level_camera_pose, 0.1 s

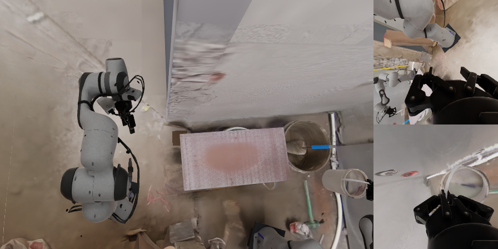R 1196 1252 -100, 19 76 62, -25 65 -72, 10. L -125 1196 166, 14 63 -76, -46 72 51, 89. Camera 1624, 13 98 16, 99 -13 0
R799813225519576562475565428010 L469799291514563424454572551089

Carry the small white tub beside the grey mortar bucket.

R798806227520573565476568430000
